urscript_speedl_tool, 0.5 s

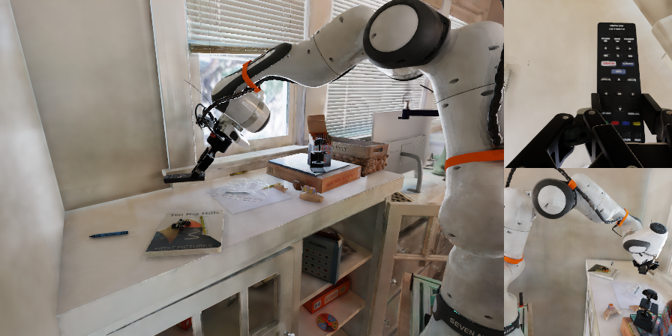R -198 252 789, -63 77 -11, -16 1 99, 44. Camera 332, -1 29 96, 100 2 0

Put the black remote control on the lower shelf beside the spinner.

speedl(in_tool([-0.140, -0.162, -0.177, -0.03, -0.29, 0.03]), a=5)
rq_move(243)
